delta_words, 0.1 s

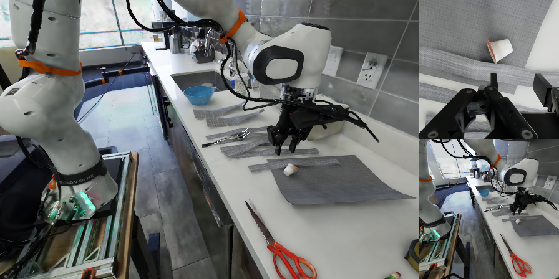R 220 391 521, -2 100 2, -96 -1 -27, 48. Camera 475, -2 55 84, 100 4 0

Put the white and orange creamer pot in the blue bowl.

R right 16 down 8 near 21 tipnear 1 ccw 17 tipright 1 open 1
